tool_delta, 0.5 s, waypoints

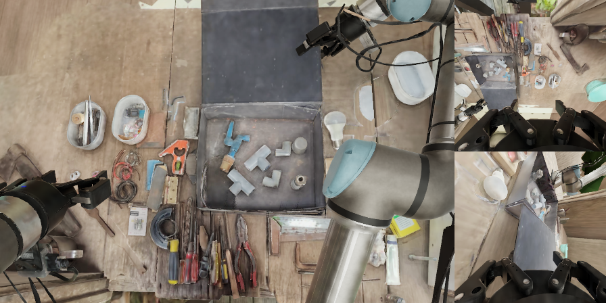R 134 901 491, -76 58 -29, -55 -82 -18, 87. L -306 591 114, 1 86 50, -100 0 2, 87. Camera 1029, -8 97 25, 100 9 0

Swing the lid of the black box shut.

R519527481503504476501 L500500500500500500501
